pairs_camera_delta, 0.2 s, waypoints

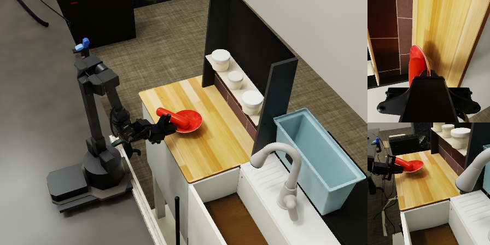R -36 17 1365, 73 -7 68, -35 82 45, 5. Camera 1030, 0 -69 -72

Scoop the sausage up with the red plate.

position x=-3 y=+9 z=+7 rotation rx=-0.6 ry=-1.0 rz=+0.3 grip=-5
